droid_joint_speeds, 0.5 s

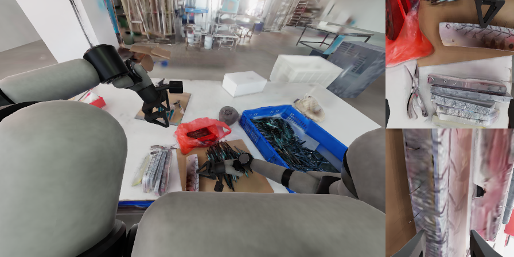R joints -14 38 -51 -86 -90 -43 13, 355 3 47, -1 87 -50, 2 50 87, 33. L joints -29 77 -13 -145 24 51 -70, 429 149 356, 4 -42 -91, -100 -10 0, 89. Torso joints 689. Base. Camera 65 62 676, 69 -2 -72, 1 -100 4

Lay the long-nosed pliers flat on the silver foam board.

[-0.21, 1.13, -0.06, -1.22, 1.11, 0.47, -1.18, 0.62, 0.00, 0.00, 0.00, 0.00, 0.00, 0.00, 0.00, 0.00, 0.000, 0.000, 0.000, 0.000]
